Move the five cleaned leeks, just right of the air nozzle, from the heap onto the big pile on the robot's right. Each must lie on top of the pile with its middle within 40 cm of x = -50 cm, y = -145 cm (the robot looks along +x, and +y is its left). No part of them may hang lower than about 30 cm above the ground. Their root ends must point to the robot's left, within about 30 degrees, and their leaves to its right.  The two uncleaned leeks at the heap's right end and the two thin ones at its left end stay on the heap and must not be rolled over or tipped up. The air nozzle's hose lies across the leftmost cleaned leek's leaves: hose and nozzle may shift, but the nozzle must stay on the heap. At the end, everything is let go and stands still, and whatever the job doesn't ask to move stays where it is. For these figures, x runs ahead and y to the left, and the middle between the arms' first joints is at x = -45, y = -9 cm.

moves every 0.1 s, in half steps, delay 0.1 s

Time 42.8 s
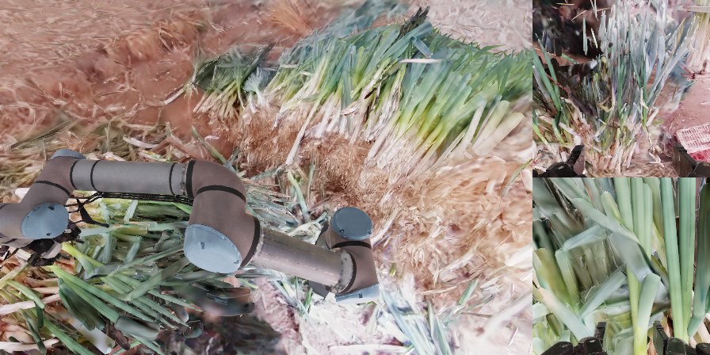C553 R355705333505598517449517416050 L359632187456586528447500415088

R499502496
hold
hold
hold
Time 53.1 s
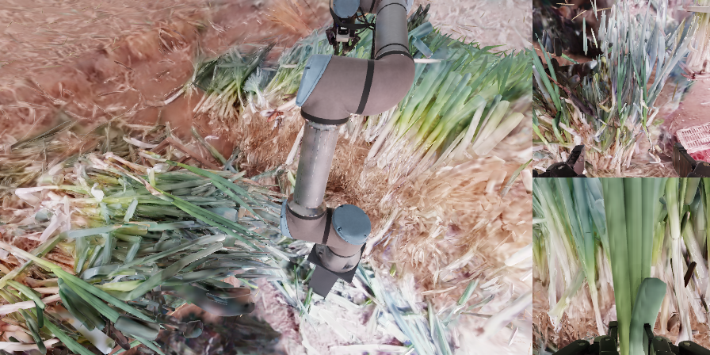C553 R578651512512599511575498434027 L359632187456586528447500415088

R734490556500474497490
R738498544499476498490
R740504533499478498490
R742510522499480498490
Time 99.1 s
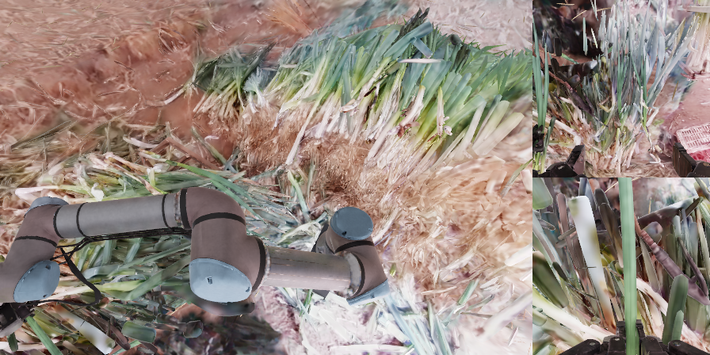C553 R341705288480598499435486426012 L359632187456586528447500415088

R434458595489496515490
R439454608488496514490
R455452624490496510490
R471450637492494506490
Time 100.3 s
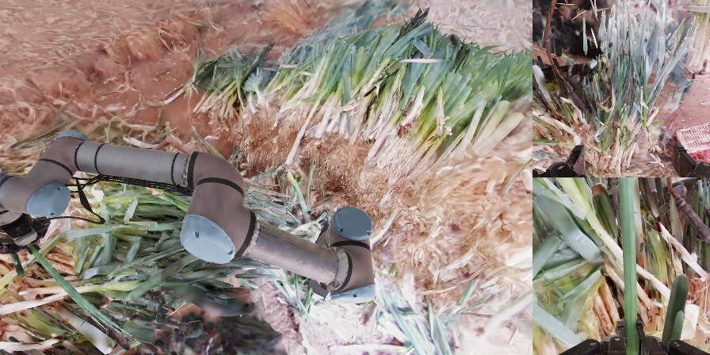C553 R335691330477597490440478423012 L359632187456586528447500415088

R504488519
R501492512
R500494507
R501496504
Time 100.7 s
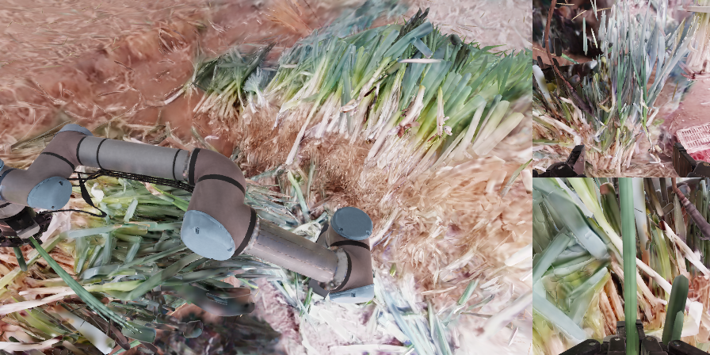C553 R335690332477597490440478423012 L359632187456586528447500415088

R500494503
R498496501
hold
hold
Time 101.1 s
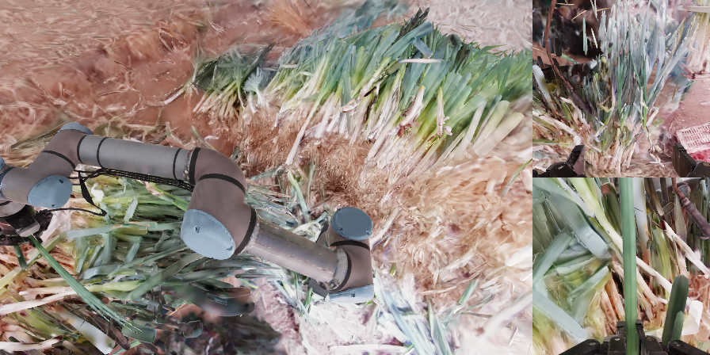C553 R335690333477597490440478423012 L359632187456586528447500415088

hold
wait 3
R507504507
R515504514500496500490
R531504534499492498490
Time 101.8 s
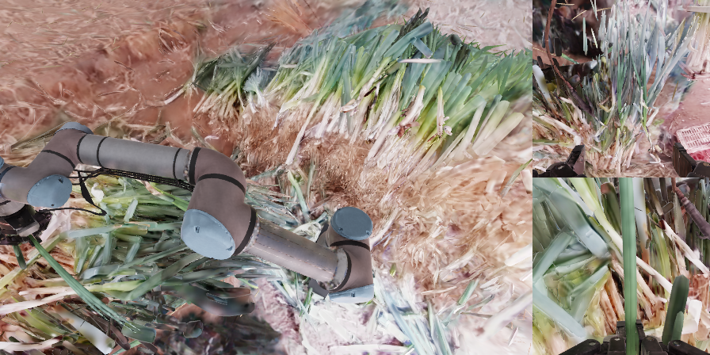C553 R336690333477597490440478423012 L359632187456586528447500415088

R548498555500488497490
R572498582499482496490
R591498603501478494490
R615498627501474494490
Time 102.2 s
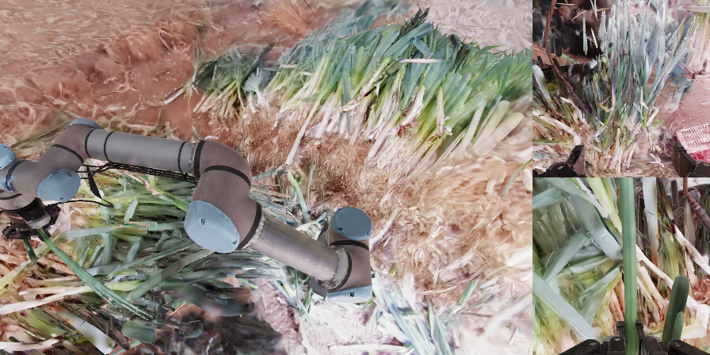C553 R342690340479597489444479420012 L359632187456586528447500415088

R632498644500470493490
R646496657500468493490
R655494663501466492490
R661492665501464492490
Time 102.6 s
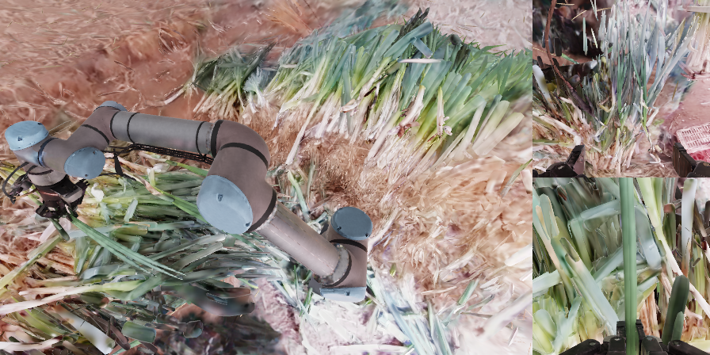C553 R357690358483598487454481413012 L359632187456586528447500415088

R664492666501464492490
R669490665501464492490
R672488663501464492490
R674486662501466492490
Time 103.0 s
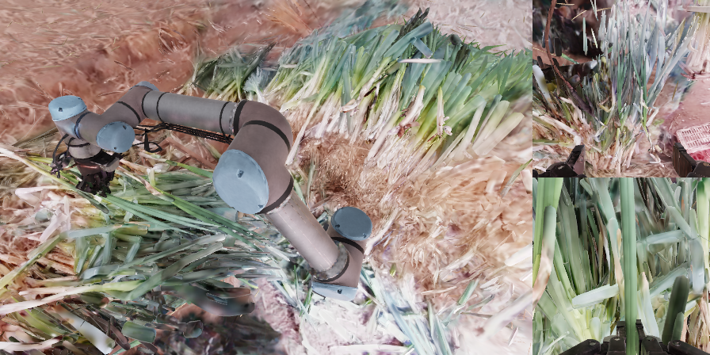C553 R377689378489598486467483407012 L359632187456586528447500415088

R675484661501466492490
R677480660501466492490
R677478657501466492490
R681476655501466492490
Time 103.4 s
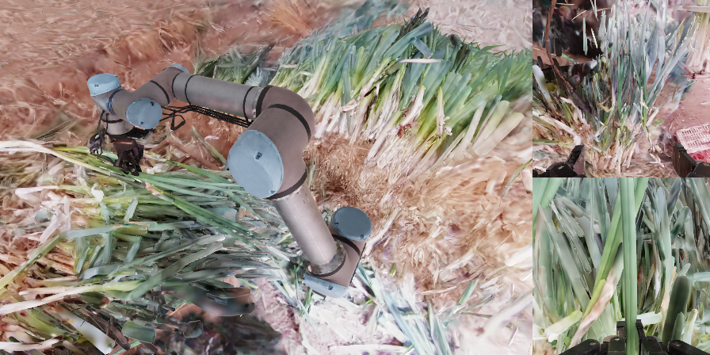C553 R397687398494599485480484403012 L359632187456586528447500415088

R681474652501466492490
R683472651501466492490
R684470649501466492490
R685468647500466490490
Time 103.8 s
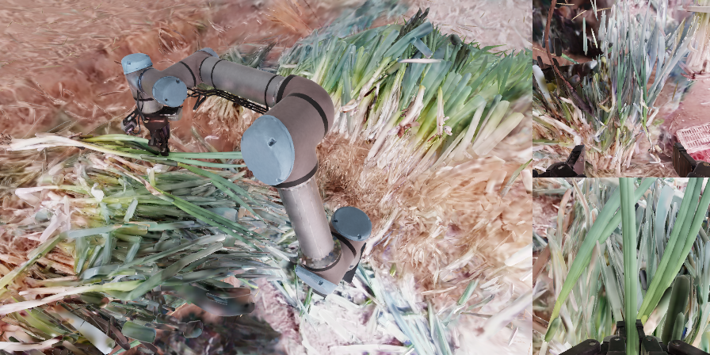C553 R419683416500599486494486401012 L359632187456586528447500415088

R687466646500466490490
R689464642500468493490
R690462641500468493490
R691460638500468493490
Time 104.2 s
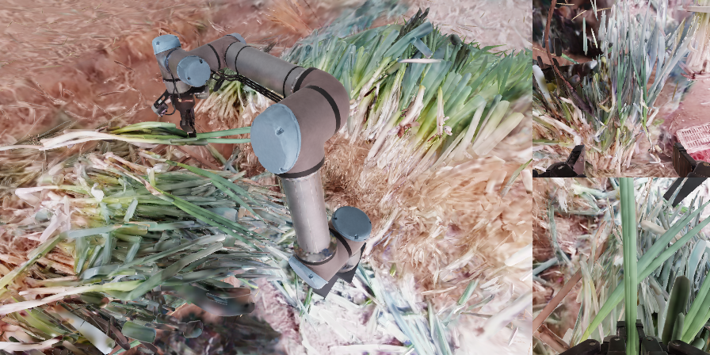C553 R441679434505599486507486401012 L359632187456586528447500415088

R692458637501468492490
R693456634501468492490
R695454633501470492490
R695452633501470492490
